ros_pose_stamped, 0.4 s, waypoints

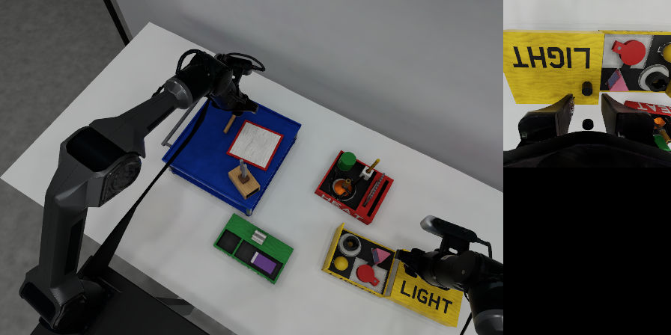R 419 -267 118, 18 2 -98, -13 99 0, 35. L 543 278 142, 33 4 -94, -14 99 -1, 27. Camera 167 1 835, 34 20 -92, 52 -86 0
right_pose: {position: {x: 0.4186, y: -0.2669, z: 0.1182}, orientation: {x: -0.063, y: 0.994, z: 0.006, w: 0.090}}
right_gripper: {position: 0.0351}
left_pose: {position: {x: 0.5435, y: 0.2777, z: 0.1419}, orientation: {x: -0.068, y: 0.983, z: 0.009, w: 0.168}}
left_gripper: {position: 0.0274}

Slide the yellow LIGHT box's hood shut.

right_pose: {position: {x: 0.4199, y: -0.2646, z: 0.0825}, orientation: {x: -0.059, y: 0.994, z: 0.006, w: 0.090}}
right_gripper: {position: 0.0340}
left_pose: {position: {x: 0.5467, y: 0.2811, z: 0.1395}, orientation: {x: -0.071, y: 0.982, z: 0.010, w: 0.172}}
left_gripper: {position: 0.0268}
